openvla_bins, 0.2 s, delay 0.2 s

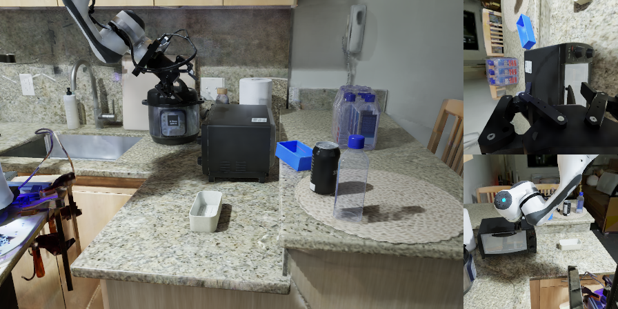R -145 -218 1271, 75 66 -2, -62 72 30, 85. Camera 512, 0 -94 -33

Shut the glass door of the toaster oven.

128 128 128 128 128 128 255
